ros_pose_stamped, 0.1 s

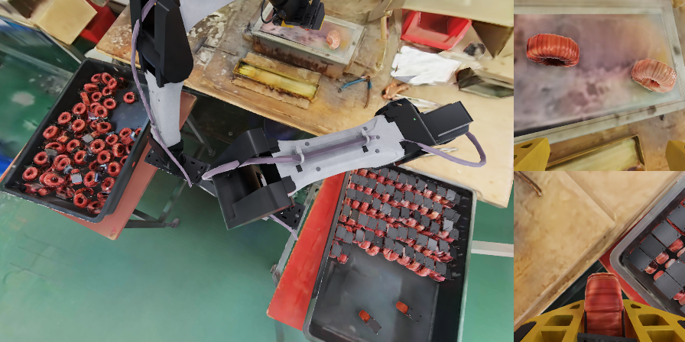R 227 -346 159, 47 -11 -88, -64 -72 -25, 19. L 489 -55 193, 48 -41 -78, -20 -91 36, 75. Camera -77 -168 654, 23 12 -96, 41 -91 -1
right_pose: {position: {x: 0.2267, y: -0.3459, z: 0.1587}, orientation: {x: -0.896, y: 0.370, z: -0.244, w: 0.039}}
right_gripper: {position: 0.0192}
left_pose: {position: {x: 0.4887, y: -0.0553, z: 0.1928}, orientation: {x: 0.942, y: -0.047, z: 0.264, w: 0.202}}
left_gripper: {position: 0.0752}

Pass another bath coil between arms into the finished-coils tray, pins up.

right_pose: {position: {x: 0.1580, y: -0.4030, z: 0.1631}, orientation: {x: -0.861, y: 0.472, z: -0.171, w: -0.081}}
right_gripper: {position: 0.0000}
left_pose: {position: {x: 0.5260, y: -0.0310, z: 0.1895}, orientation: {x: 0.926, y: -0.090, z: 0.363, w: 0.044}}
left_gripper: {position: 0.0758}
